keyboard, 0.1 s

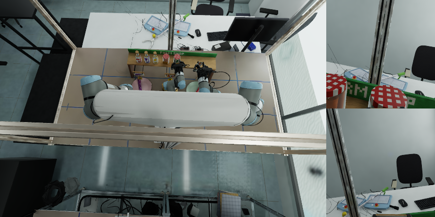R 306 1063 717, 2 20 98, 99 15 -5, 43. L 125 1221 853, -8 21 97, 98 -15 11, 43. Camera 1540, -1 96 29, 100 1 0

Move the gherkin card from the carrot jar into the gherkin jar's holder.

R> x13 L> x13
